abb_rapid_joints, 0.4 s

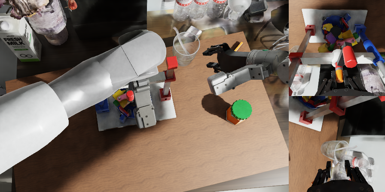R joints 105 73 -125 -102 13 -4 26, 492 -241 254, 52 48 -71, 72 20 66, 31. L joints -120 5 123 -82 -12 -18 -62, 476 -19 304, 27 2 -96, -3 100 2, 16. Camera 169 19 1042, 31 -7 -95, -23 -97 0
T_ROB_R: MoveAbsJ [104.9,73.0,-124.5,-102.0,12.8,-4.4,26.2], vmax, fine, tool0;
T_ROB_R: g_MoveTo 30.5;
T_ROB_L: MoveAbsJ [-120.2,4.5,123.0,-81.8,-11.5,-17.7,-62.3], vmax, fine, tool0;
T_ROB_L: g_MoveTo 16.1;

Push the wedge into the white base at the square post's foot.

T_ROB_R: MoveAbsJ [100.9,75.1,-124.6,-106.6,25.9,10.3,16.2], vmax, fine, tool0;
T_ROB_R: g_MoveTo 31.4;
T_ROB_L: g_MoveTo 4.7;
